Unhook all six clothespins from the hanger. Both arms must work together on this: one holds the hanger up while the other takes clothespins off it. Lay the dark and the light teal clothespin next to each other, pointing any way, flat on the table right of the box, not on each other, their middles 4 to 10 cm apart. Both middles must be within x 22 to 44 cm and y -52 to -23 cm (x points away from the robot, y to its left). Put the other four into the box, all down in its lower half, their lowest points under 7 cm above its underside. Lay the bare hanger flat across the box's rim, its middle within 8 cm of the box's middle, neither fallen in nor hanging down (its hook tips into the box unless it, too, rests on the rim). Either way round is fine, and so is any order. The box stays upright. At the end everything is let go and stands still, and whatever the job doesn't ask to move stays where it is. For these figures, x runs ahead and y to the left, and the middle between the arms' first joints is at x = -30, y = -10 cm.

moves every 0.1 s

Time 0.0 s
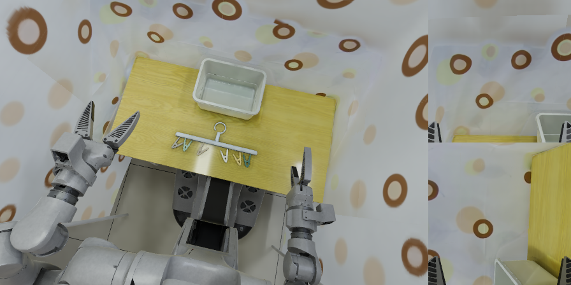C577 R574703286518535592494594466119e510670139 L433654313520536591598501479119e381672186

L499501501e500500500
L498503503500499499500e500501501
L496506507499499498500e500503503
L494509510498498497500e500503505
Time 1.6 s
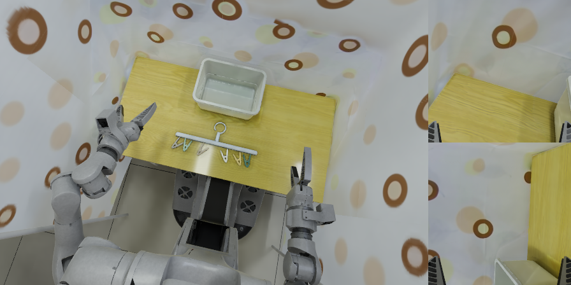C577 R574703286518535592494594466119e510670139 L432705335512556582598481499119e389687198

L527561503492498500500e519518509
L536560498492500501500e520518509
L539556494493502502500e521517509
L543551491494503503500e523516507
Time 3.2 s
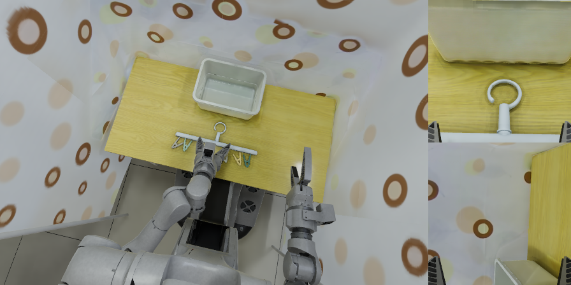C577 R574703286518535592494594466119e510670139 L502755313517570569597500477119e422705205

L510498497e505501500
L504499500e502501500
hold
hold
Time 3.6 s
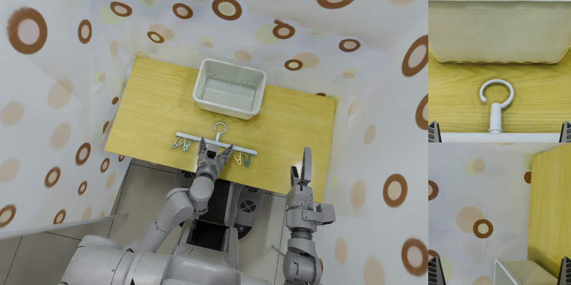C577 R574703286518535592494594466119e510670139 L504754312517570570597500476119e423706206

L499499501
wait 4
L501510512e504502505
L504529532e514504512
L505533536e517505513
L505517518e510502508
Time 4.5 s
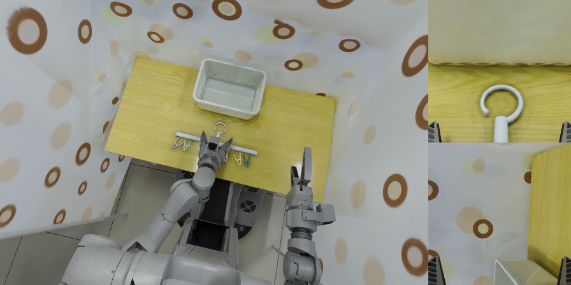C577 R574703286518535592494594466119e510670139 L504764322516570570597501477119e427707209

L503503505
hold
hold
hold
hold
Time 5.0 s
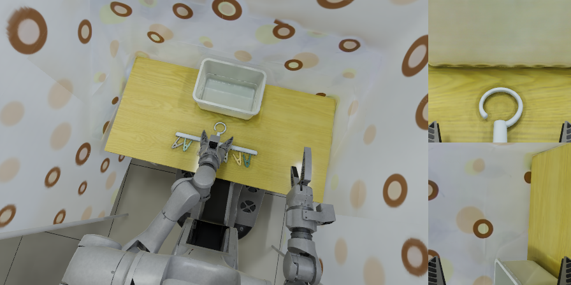C577 R574703286518535592494594466119e510670138 L505764323516570570597501477119e427707210

R500500500500500500460 L500502499500501500460
R500500500500500500460 L500503499500501500460
R500500500500500500460e518498486 L499503499500501500460
R500500500500500500460e524497482 L499503499500501500461
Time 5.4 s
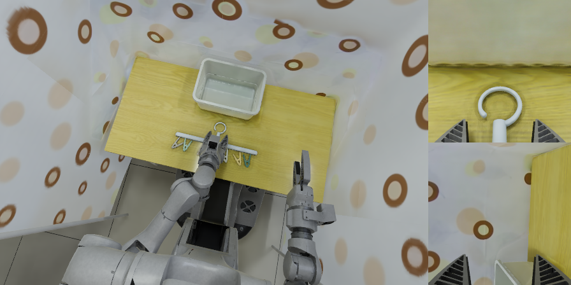C577 R574703286519535592494594466055e513670136 L505764323517569570597501476053e427707210

R498500500500499500469 L499503499500501500472
R499500500500500500493 L499504499499501500495
Re518497488 L499503498
Re522497485 L499503498
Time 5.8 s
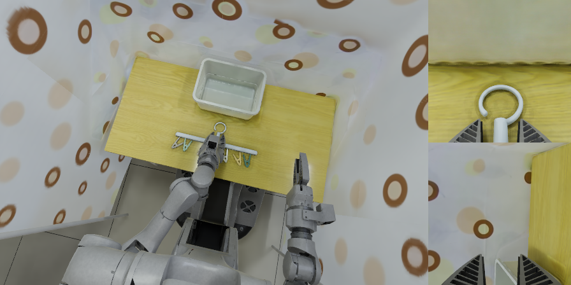C577 R574703286519535592494594466034e517669133 L505765323518570569597500475035e426707210

L500504498
L500504499
L500503499
L500503500
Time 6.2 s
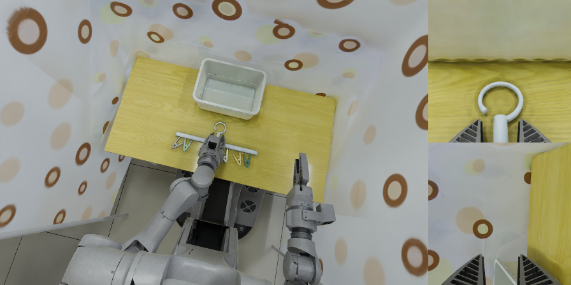C577 R574704286519535592495594466034e520669132 L505766323518570569597500475035e426707210

Re512499493 L500503500
Re511499494 L500502500
L500502500
L500502500
